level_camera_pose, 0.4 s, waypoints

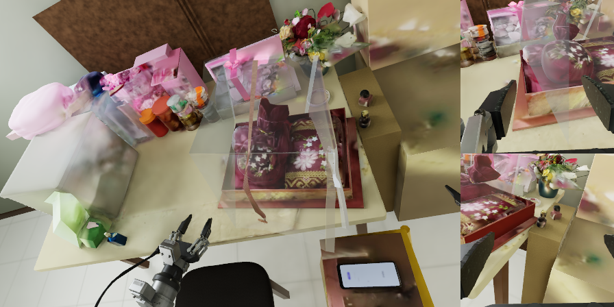R 251 645 302, -36 20 91, 91 -13 39, 100. L -371 640 299, 29 26 92, 95 3 -30, 60. Camera 862, -33 75 58, 92 40 0
R563661325464520591591487539100 L407660325529526592595503470060

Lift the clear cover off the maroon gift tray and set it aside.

R547661341449510585574454550100 L407651352545524586588503453000
